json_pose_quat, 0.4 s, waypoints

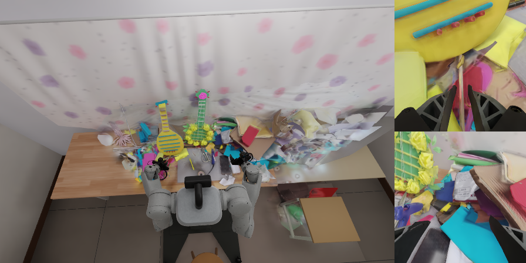R 364 -302 174, 80 20 -57, 26 -96 3, 82. L 385 257 23, 59 -32 -74, -47 -88 0, 21. Camera -110 0 1374, 49 -1 -87, -5 -100 -2
{"right": {"position": [0.364, -0.302, 0.174], "rotation": [0.049, -0.877, -0.124, -0.462], "gripper": 0.082}, "left": {"position": [0.385, 0.257, 0.023], "rotation": [0.089, 0.906, -0.226, 0.348], "gripper": 0.021}}

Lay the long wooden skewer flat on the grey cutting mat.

{"left": {"position": [0.385, 0.258, 0.022], "rotation": [0.089, 0.906, -0.226, 0.347], "gripper": 0.000}}
